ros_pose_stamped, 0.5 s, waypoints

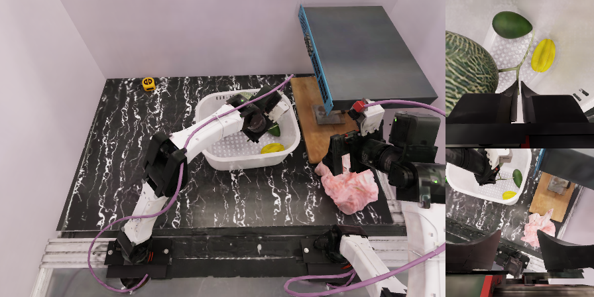R 199 -268 280, 71 29 -64, 36 -93 -2, 86. L 365 -73 117, 39 -30 -87, -77 -63 -13, 5. Camera -116 24 852, 50 2 -86, 0 -100 -2
right_pose: {position: {x: 0.1989, y: -0.2679, z: 0.2801}, orientation: {x: -0.891, y: -0.162, z: -0.415, w: 0.086}}
right_gripper: {position: 0.0862}
left_pose: {position: {x: 0.3648, y: -0.0732, z: 0.1168}, orientation: {x: 0.867, y: -0.427, z: 0.251, w: 0.048}}
left_gripper: {position: 0.0052}

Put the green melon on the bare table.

left_pose: {position: {x: 0.4433, y: 0.1142, z: 0.1990}, orientation: {x: 0.927, y: -0.219, z: 0.301, w: -0.047}}
left_gripper: {position: 0.0000}
